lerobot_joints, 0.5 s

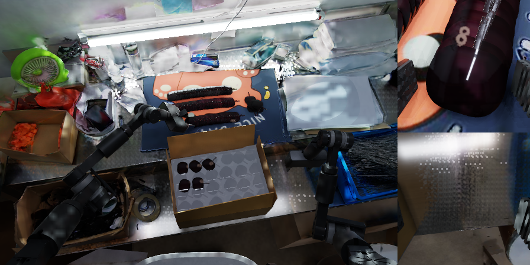R joints -70 75 101 -108 13 130 -7, 476 -436 173, 0 0 -100, -1 -100 0, 80. L joints -139 -95 145 -49 -59 51 30, 724 33 171, 24 -62 -75, -90 -43 7, 68. Camera 53 -19 1314, 47 0 -88, -2 -100 -2
{"right_j1.pos": -70.0, "right_j2.pos": 74.7, "right_j3.pos": 101.4, "right_j4.pos": -108.1, "right_j5.pos": 13.1, "right_j6.pos": 130.3, "right_j7.pos": -7.2, "right_grip.pos": 100, "left_j1.pos": -139.4, "left_j2.pos": -94.8, "left_j3.pos": 144.5, "left_j4.pos": -49.0, "left_j5.pos": -59.4, "left_j6.pos": 50.7, "left_j7.pos": 30.5, "left_grip.pos": 85}

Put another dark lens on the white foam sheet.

{"right_j1.pos": -70.0, "right_j2.pos": 74.7, "right_j3.pos": 101.4, "right_j4.pos": -108.1, "right_j5.pos": 13.1, "right_j6.pos": 130.3, "right_j7.pos": -7.2, "right_grip.pos": 100, "left_j1.pos": -139.3, "left_j2.pos": -95.0, "left_j3.pos": 144.3, "left_j4.pos": -48.5, "left_j5.pos": -59.4, "left_j6.pos": 50.3, "left_j7.pos": 31.0, "left_grip.pos": 76}
